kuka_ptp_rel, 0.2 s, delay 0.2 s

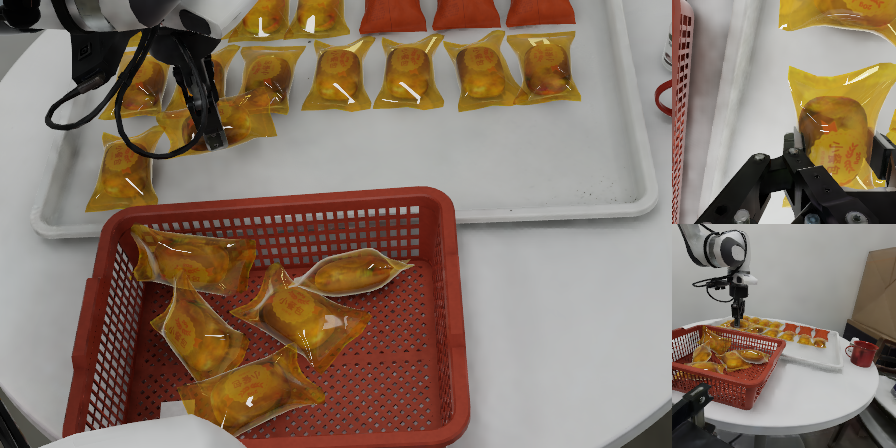R joints 32 51 -19 -97 21 144 69, 641 163 80, 1 -2 -100, 92 40 0, 49. Camera -97 -209 855, 61 21 -76, 19 -97 -12

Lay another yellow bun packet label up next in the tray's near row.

PTP_REL {A1 -1.15, A2 -0.72, A3 2.06, A4 -1.28, A5 -3.56, A6 2.20, A7 -9.59}
GRIP(8.7)
